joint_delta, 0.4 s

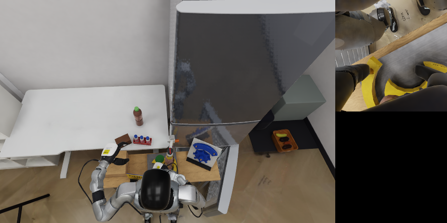R joints 6 -25 42 -21 -90 -25 46, 163 -24 -41, -12 -25 -96, 39 88 -27, 73, tips -18 80 195, -20 167 201, -18 100 111, -38 101 108, -57 105 101. L joints 33 37 31 -13 13 -27 -28, 262 217 147, 28 -69 -67, 95 13 27, 85, tips 10 73 198, 10 174 200, 12 102 112, 31 108 109, 50 113 101. Camera -126 -32 1278, 53 0 -85, 4 -100 2

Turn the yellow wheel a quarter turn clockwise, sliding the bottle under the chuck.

R484533513520490505512507t500501500i500499500m500500500l500500500 L500500500500500500500507t500500500i500500500l500500500
